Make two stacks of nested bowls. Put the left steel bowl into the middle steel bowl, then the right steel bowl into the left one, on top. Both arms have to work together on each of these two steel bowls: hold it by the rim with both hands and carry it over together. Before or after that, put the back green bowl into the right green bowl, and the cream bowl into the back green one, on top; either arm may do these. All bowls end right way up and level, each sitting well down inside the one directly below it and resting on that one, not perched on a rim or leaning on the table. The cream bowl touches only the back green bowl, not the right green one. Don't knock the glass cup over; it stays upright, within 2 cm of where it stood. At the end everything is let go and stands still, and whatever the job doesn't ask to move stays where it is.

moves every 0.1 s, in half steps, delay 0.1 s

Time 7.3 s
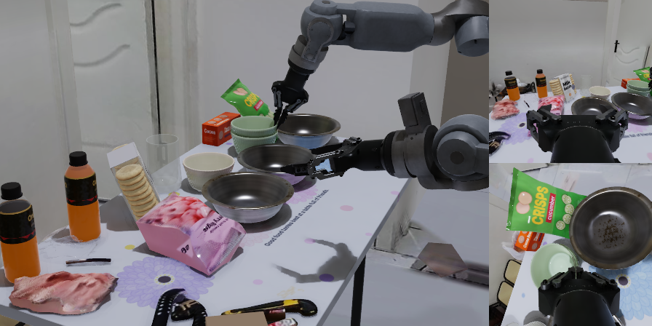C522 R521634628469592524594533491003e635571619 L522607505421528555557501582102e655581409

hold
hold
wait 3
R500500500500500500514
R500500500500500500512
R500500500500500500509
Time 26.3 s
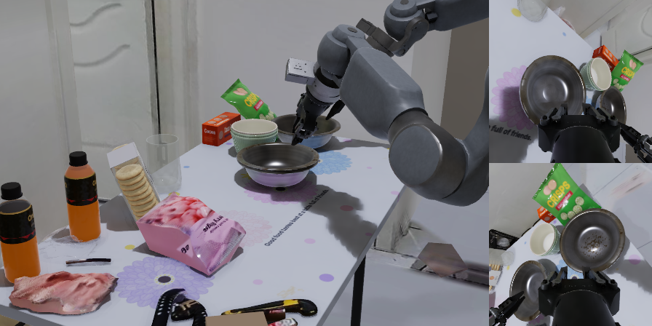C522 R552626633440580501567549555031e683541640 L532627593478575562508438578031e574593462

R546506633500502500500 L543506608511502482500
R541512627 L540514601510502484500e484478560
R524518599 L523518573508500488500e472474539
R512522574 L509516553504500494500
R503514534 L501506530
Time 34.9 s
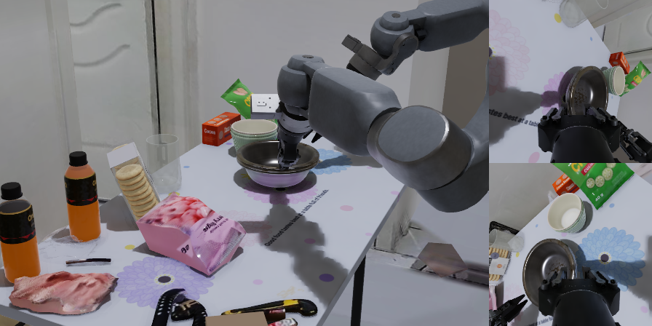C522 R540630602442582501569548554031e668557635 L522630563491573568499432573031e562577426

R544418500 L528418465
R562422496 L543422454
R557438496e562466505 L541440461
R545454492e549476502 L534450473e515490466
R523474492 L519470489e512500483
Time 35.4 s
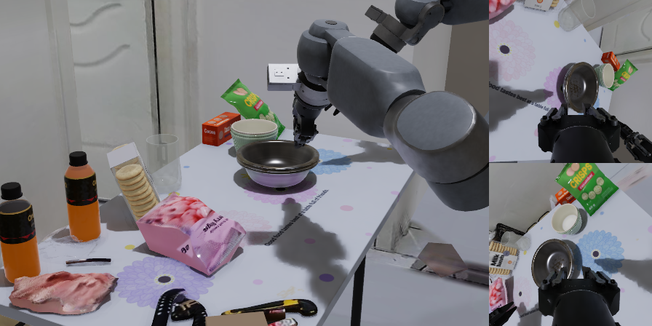C522 R552614603442581501569549554031e680548638 L529615553491572568499431573031e564571415

R505486496 L504484500
R497492497 L500490504
R497492497 L498490505
R498494496 L498490505
R499496498 L498490505
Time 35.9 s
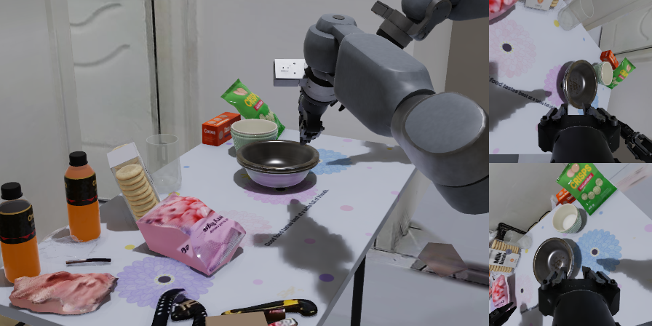C522 R554612603441581501568549554031e683546638 L531613552491572569499431572031e565571414

L500492504
L499496503
hold
hold
hold
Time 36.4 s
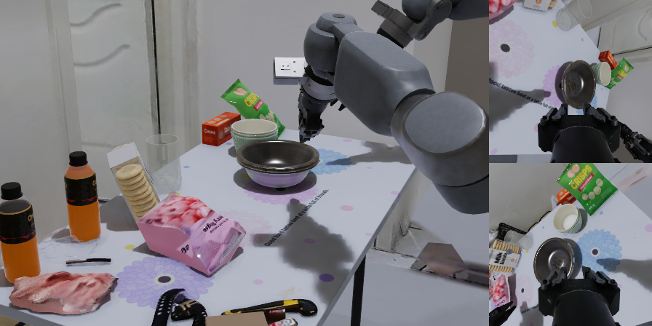C522 R554612603441581501568549554031e683546638 L531612552491572569499430572031e565571414

hold
hold
hold
hold
hold
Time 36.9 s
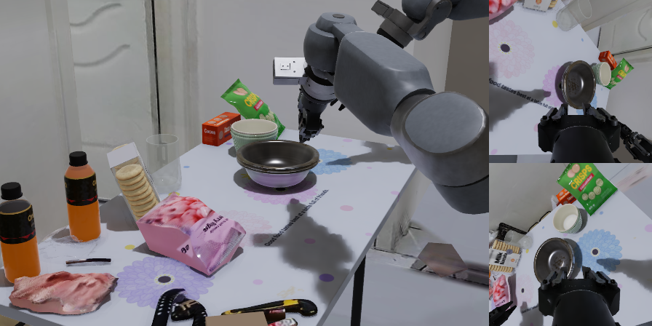C522 R554612603441581501568549554031e683546638 L531612552491571569499430572031e565571414

hold
hold
hold
hold
hold
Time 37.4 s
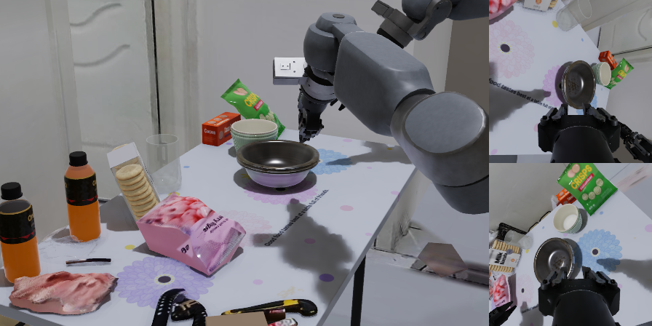C522 R554612603441581501568549554031e683546638 L531612552491571569499430572031e565571414

done
